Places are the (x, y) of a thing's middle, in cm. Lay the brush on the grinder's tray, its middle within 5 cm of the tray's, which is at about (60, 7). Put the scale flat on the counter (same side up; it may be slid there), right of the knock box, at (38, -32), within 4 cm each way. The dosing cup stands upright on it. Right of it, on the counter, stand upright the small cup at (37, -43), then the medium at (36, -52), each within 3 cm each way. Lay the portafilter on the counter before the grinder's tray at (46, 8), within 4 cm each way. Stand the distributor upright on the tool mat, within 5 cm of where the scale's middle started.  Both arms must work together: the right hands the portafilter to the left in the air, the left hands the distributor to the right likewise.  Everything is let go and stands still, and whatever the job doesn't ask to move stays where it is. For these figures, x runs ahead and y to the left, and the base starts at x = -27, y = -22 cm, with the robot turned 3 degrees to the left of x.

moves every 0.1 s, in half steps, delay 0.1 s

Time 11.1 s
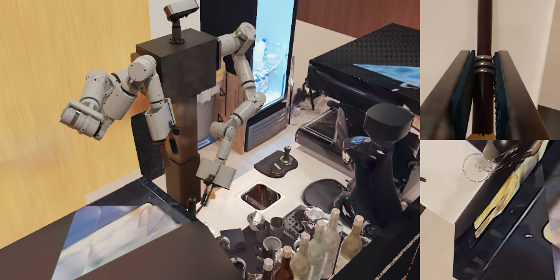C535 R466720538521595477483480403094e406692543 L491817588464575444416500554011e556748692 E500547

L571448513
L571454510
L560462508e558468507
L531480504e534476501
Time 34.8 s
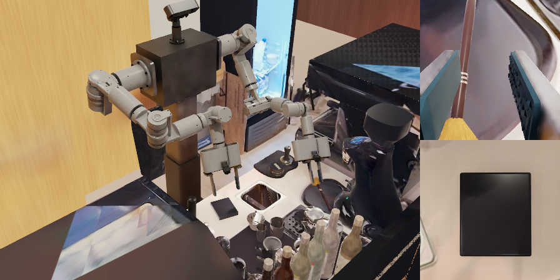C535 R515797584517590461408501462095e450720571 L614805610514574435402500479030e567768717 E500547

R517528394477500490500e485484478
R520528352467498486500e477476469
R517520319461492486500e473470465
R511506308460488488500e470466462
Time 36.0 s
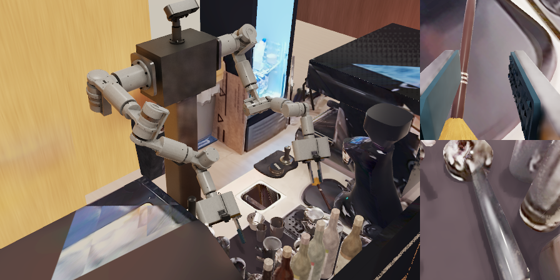C535 R518800513537557427414491450095e439709558 L614805610514574435402500479030e567768717 E500547

hold
R501510499
R501520499
R501522499
R503522497500502497500
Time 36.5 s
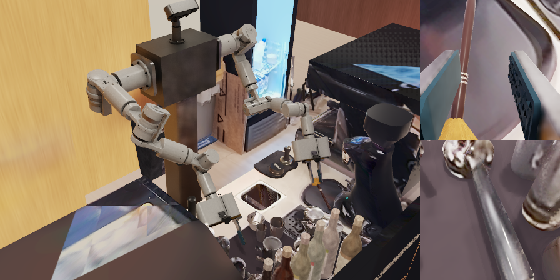C535 R518802513537557427414491450095e439710559 L614805610514574435402500479030e567768717 E500547

R503522497
R503524500
R503524497
R503522497
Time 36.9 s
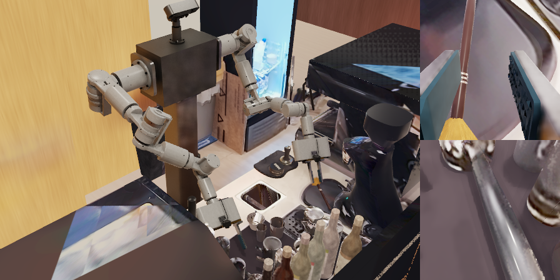C535 R519807512537557426414491450095e440715560 L614805610514574435402500479030e567768717 E500547

R503522497
R503524497
R503524497
R503522497
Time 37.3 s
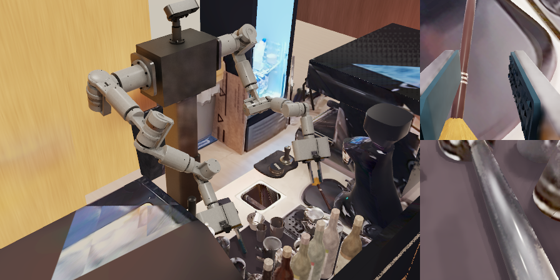C535 R519812511537557426414492450095e441719562 L614805610514574435402500479030e567768717 E500547

R503522497
R503522497
R507512504500500500486
R513504512500500500486
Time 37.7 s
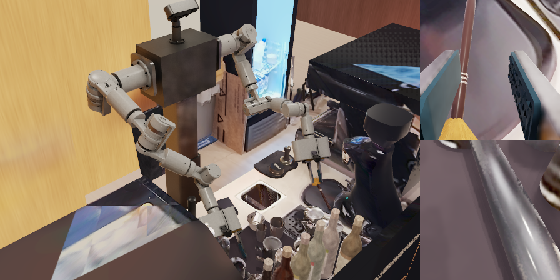C535 R520816510537556426414491450091e442722564 L614805610514574435402500479030e567768717 E500547

R515502513500500500481
R517502518501500501485
R517500517500500500479
R517502517500500500483
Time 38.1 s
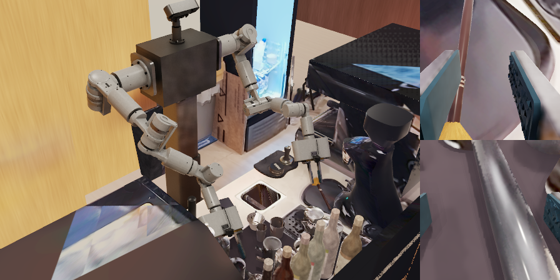C535 R522816512535556425413489451063e444724567 L614805609514574434402500479030e567768716 E500547

R517502517501500499485
R517500517501498499490
R511502512501498499460
R505502507501500499460
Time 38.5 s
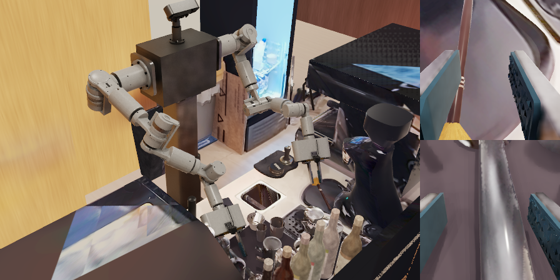C535 R524816514536555425413490451046e445724569 L614805609513574434402500479030e568768716 E500547

R502502504501500501460
R503502503501500501472
R501502501501500499472
R500502503501500499472
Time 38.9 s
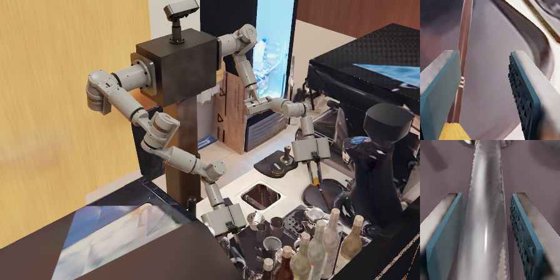C535 R525816515536556425414490451029e446724569 L614805609513574434402500479030e568768716 E500547

R500478503
R502454504
R501424499500500500475
R501402496499500499475
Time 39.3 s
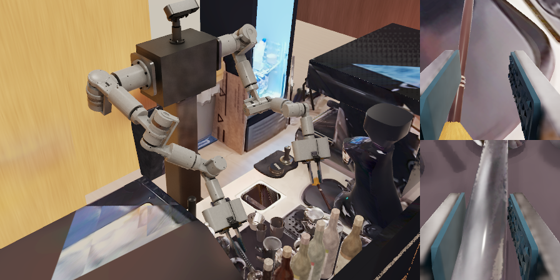C535 R526810518537558428414492449026e445719567 L614805609514574434402500479030e567768716 E500547

R500392494499500499475
R498390496
R501406496
R501424496
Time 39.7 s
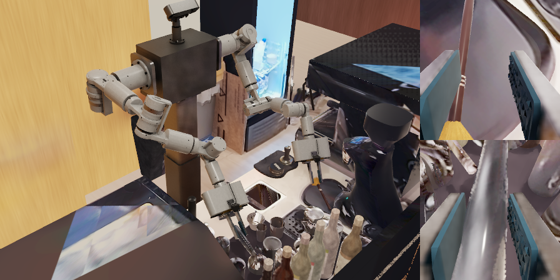C535 R526789518538558427414492449026e443703561 L614805609514574434402500479030e567768716 E500547

R500458497
R500488497
hold
hold
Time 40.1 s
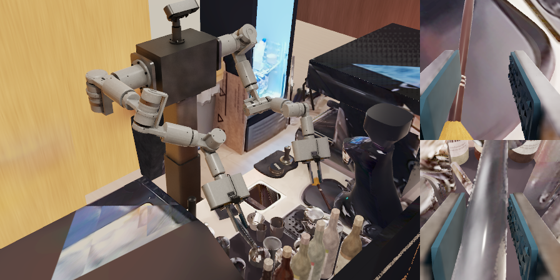C535 R526781518538558427414492449026e441697560 L614805609514574434402500479030e568767716 E500547

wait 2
L496498499500504500500e501498499
L478494494505514497500e504490487
L457488488512526495500e507480474
L438478485517538493500e508470461
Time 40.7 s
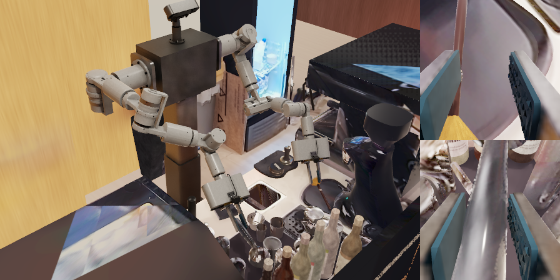C535 R526781518538558427414492449026e441697560 L612806610510577437401502486030e568766714 E500547

L423468487519548490500e509462454
L413460495522556487500e508454449
L410452505523564486500e507448444
L407446517523570486500e505440443
